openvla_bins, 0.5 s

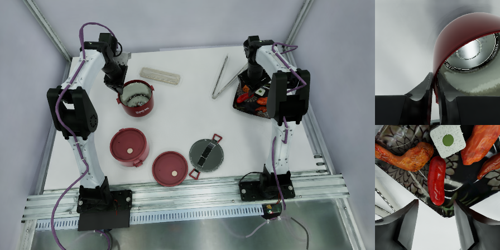R 269 -160 992, 24 34 91, 50 76 -42, 54. L -286 -148 949, 8 24 97, 97 19 -13, 8. Camera 888, -2 -46 -89

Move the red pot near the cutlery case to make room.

128 128 128 128 128 128 154 205 155 116 129 151 173 0
